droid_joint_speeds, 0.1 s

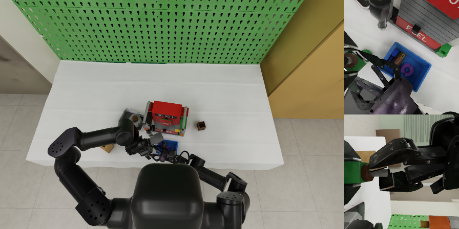R joints -17 -31 71 -94 -27 -19 10, 317 128 159, 29 96 0, 96 -29 0, 28. L joints -81 53 -87 -128 121 74 46, 316 127 211, 19 -17 -97, -89 -45 -10, 30. Camera 70 -6 1249, 42 0 -91, 5 -100 2

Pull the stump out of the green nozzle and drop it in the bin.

[0.00, 0.00, 0.00, 0.00, 0.00, 0.00, 0.00, 1.00, -0.03, 0.00, -0.02, -0.01, 0.01, -0.02, -0.01, 0.72]
